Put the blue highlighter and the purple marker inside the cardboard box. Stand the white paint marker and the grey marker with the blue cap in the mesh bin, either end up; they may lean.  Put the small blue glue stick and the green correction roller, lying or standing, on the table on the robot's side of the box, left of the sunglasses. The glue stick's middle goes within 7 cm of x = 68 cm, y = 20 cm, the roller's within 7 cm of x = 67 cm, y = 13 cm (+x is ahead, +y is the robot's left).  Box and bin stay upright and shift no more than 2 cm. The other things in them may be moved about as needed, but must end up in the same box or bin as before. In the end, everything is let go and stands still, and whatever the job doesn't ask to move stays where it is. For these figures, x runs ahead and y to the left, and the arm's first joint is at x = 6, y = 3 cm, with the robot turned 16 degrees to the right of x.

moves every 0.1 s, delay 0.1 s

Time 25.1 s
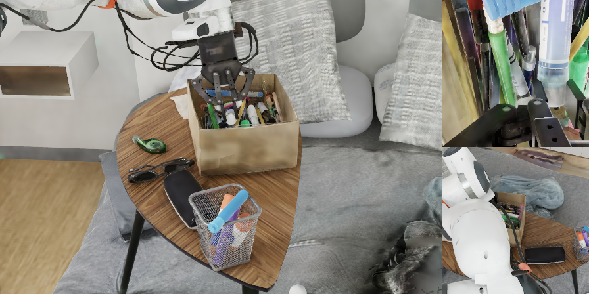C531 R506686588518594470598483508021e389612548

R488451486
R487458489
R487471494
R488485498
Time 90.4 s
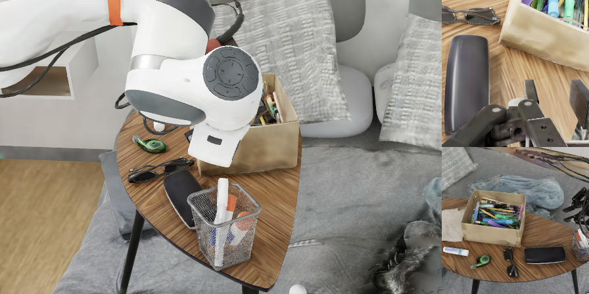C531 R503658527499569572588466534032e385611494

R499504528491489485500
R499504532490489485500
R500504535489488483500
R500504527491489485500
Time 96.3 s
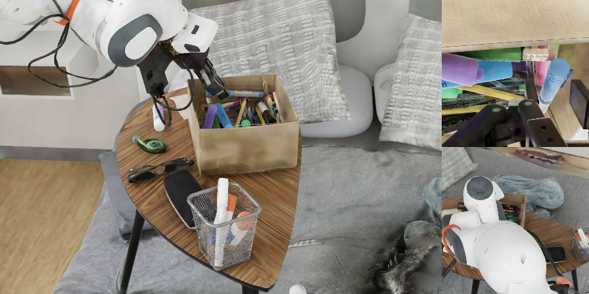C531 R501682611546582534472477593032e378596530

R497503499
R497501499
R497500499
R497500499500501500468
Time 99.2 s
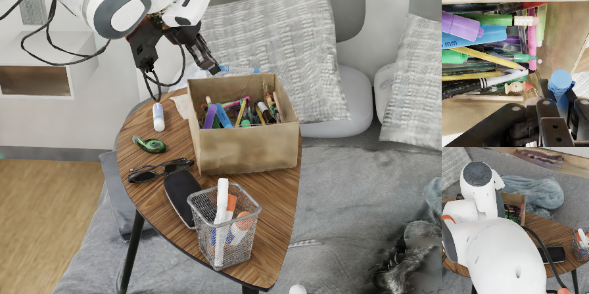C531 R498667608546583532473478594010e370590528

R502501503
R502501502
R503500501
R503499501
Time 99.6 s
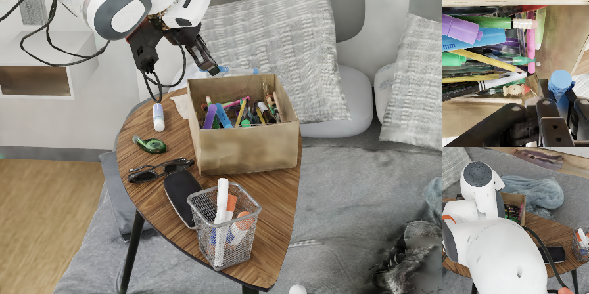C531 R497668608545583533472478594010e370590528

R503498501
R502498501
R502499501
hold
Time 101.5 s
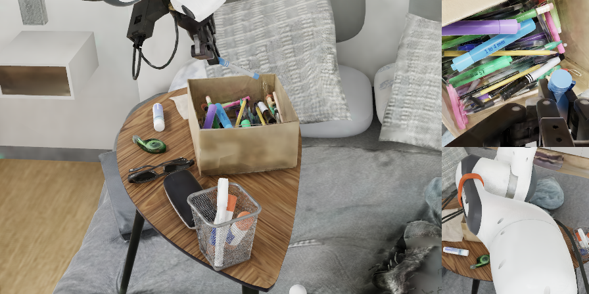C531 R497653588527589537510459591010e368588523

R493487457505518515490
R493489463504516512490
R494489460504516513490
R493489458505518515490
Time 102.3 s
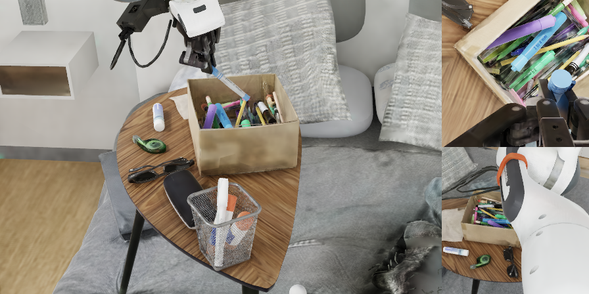C531 R495646564513590542545457578010e368589517

R498495462505516514490
R499496460506518516490
R500497467505516514490
R501497463506516515490
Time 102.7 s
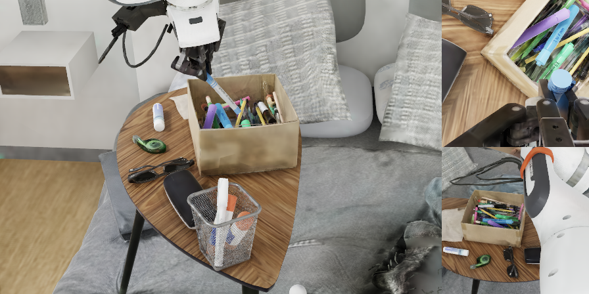C531 R493645553507589546559460570010e369590513

R501497461507517516490
R501498467506515514490
R502498463506517514490
R501499460506518516490
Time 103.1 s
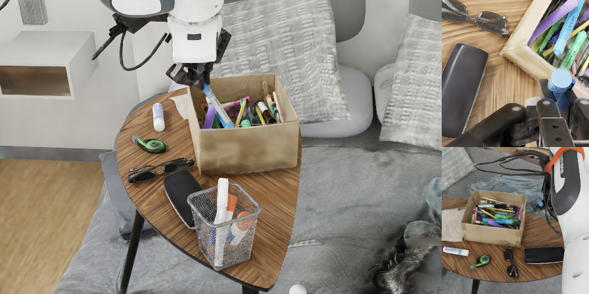C531 R493644542501586551572464559010e372593509

R501499467505516514490
R501499464506516515490
R501500461506518517490
R501500467505516515490
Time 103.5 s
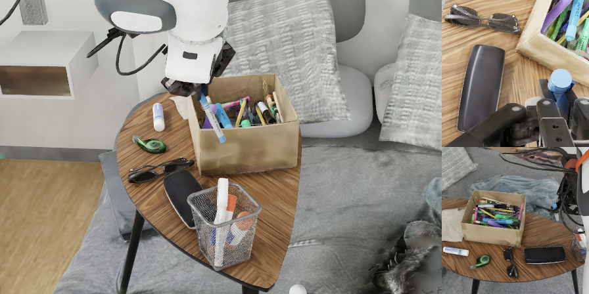C531 R491643532497583556583471547010e375596504

R502502463506517515490
R502503460506518517490
R502503467505515515490
R503505464505516516490
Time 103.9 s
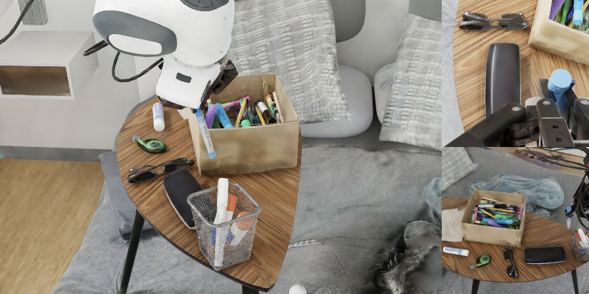C531 R491644522494579561591479536010e378600500

R503507461506518517490
R503507468505516515490
R504517470504513512490
R504527472502510509490
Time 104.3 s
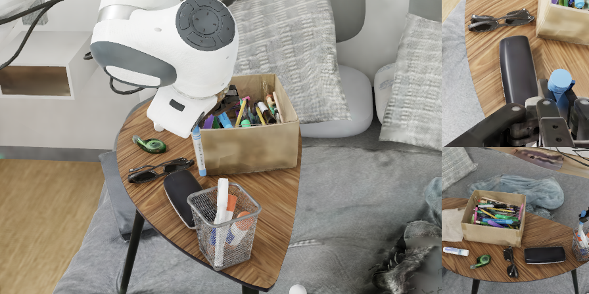C531 R490646510493574567597489523010e381606494

R504538482501508507490
R504544490500506506490
R504542495499505504490
R504539498498504503490
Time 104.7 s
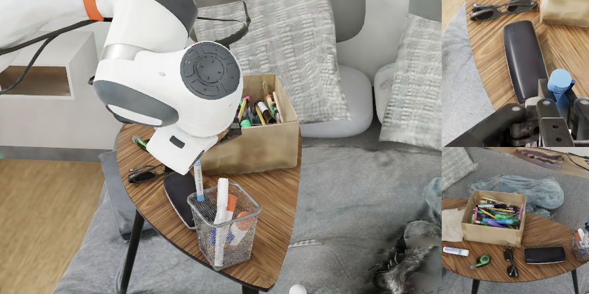C531 R491655506491572569598493520010e383610491

R503535497498504502490
R502530496497504501490
R501527495497504501490
R500523495497503501490
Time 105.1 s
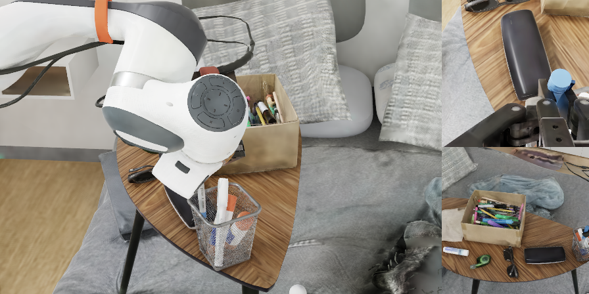C531 R492663507491571570598494519010e384611491

R500521495497503501490
R500519494497503501490
R500519494497504501490
R500519494497504501490
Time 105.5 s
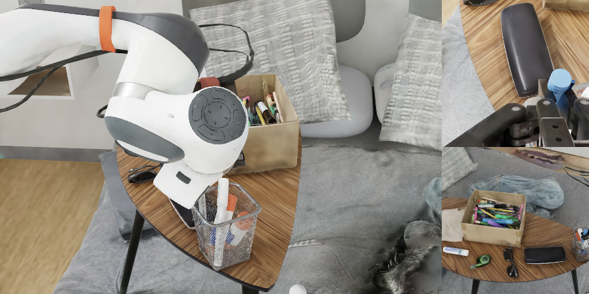C531 R492667507491571570598494519010e384611491

R500519495497504501490
R499515495497503501490
R499512495497503501490
R499510495497503501490
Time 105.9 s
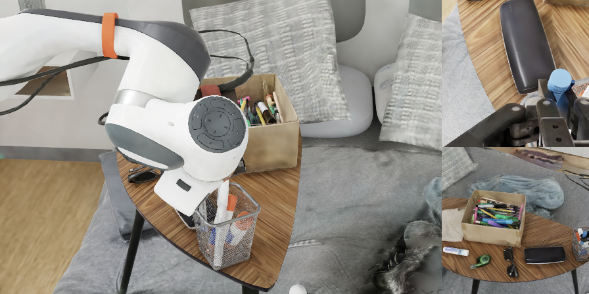C531 R492670507491571570598493519010e384611490

R499509495497503501490
R499509494497503501490
R500509494497503501490
R499507495497503501490
R498504497497502501490
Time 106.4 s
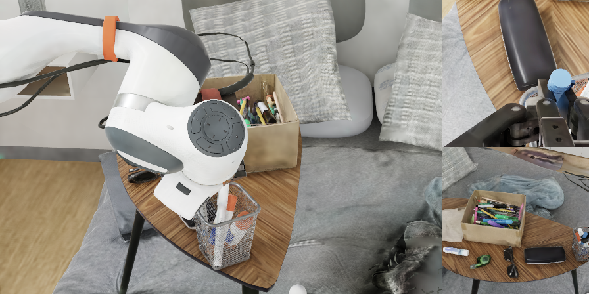C531 R493672506492572569598494518010e384611490

R497501499498502501490
R497498499
R497497500
R498497500
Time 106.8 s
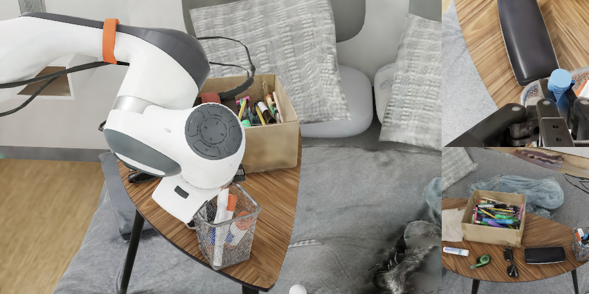C531 R492673505493572569598494517010e383610491

hold
hold
hold
R501502500
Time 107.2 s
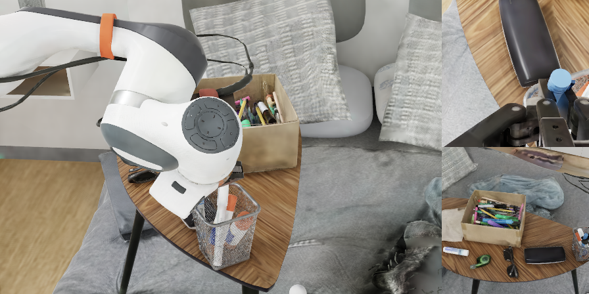C531 R492672505493573568599495516010e382609491

hold
hold
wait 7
R502500500500499500518
R502500500500499500518
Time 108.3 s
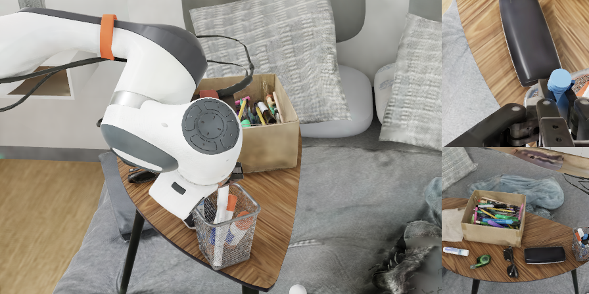C531 R492672505493573568599495516010e382609491

R502500500500499500517
R502500500500500500509
hold
hold
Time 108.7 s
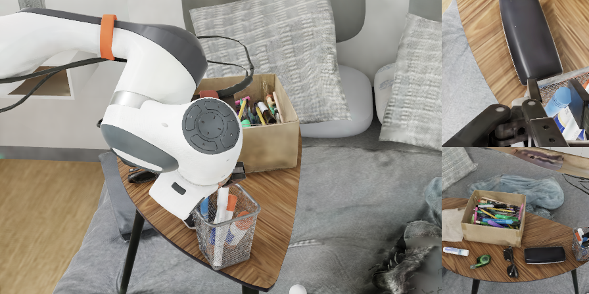C531 R492672505493573568599495516028e383610491

hold
hold
hold
hold
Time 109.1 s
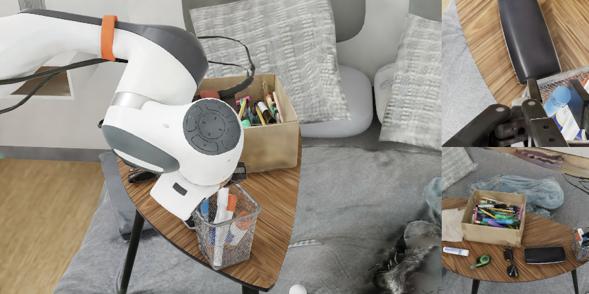C531 R492672505493573568599495516028e383610491

hold
R499494499
R499489496
R499478492500499499500
R500470488500499497500
R501459483500499495500
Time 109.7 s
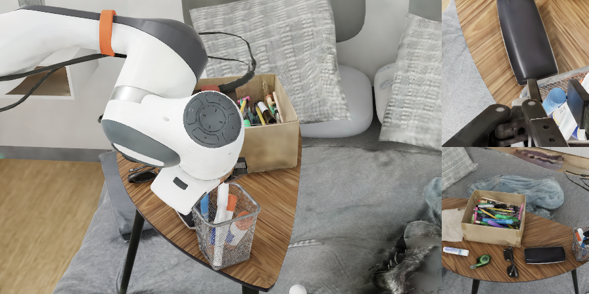C531 R493668504494574567598493516028e383610491

R500451479499500493500
R500445476499500492500
R499441476499500492500
R497457483500499495500
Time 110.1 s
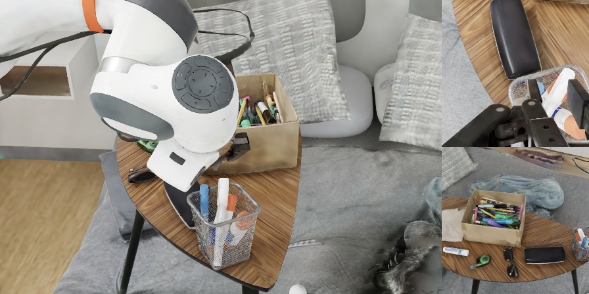C531 R494653498500575566598486516028e383610490

R496474491
R497490497
hold
R499502500
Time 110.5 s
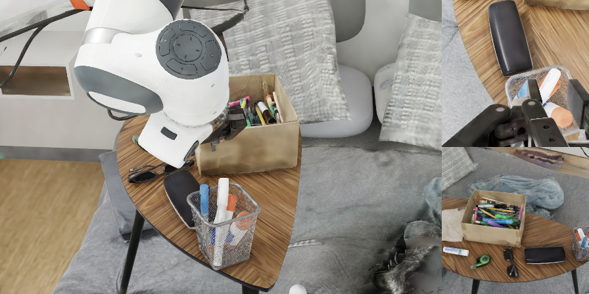C531 R494646495501576565597484517028e382610490

hold
hold
R498498499
R498497499
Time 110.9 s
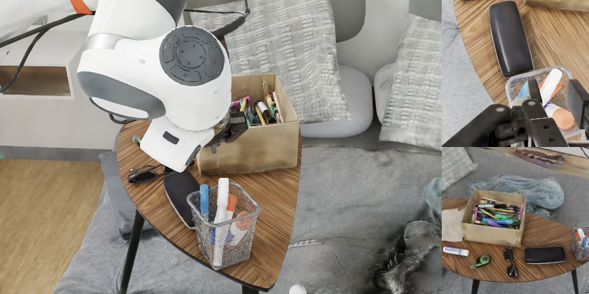C531 R494647495501575566597484517028e383611490

R498498499
hold
hold
hold
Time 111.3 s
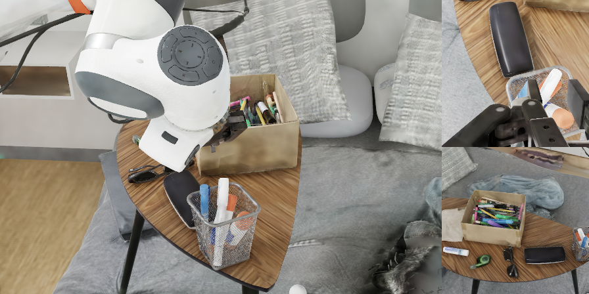C531 R494647495501575566597484517028e383611489

hold
hold
hold
hold
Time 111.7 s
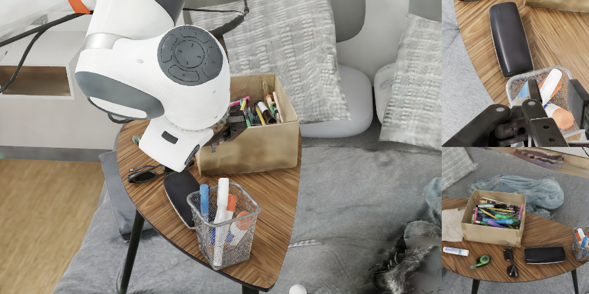C531 R494647495501575566597484517028e383611489

hold
hold
hold
hold
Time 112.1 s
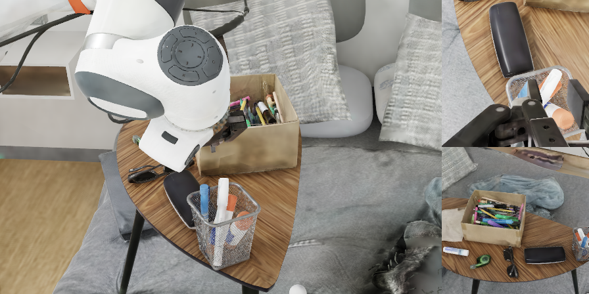C531 R494647495501575566597484517028e383611489

hold
hold
hold
hold
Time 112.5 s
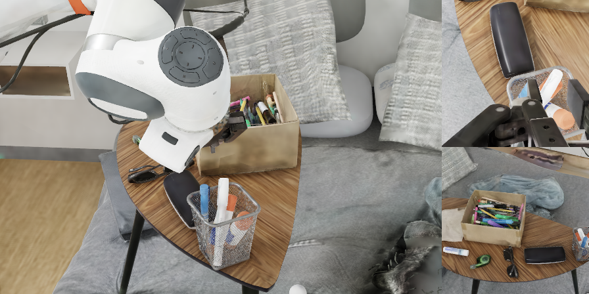C531 R494647495501575566597484517028e383611489

done
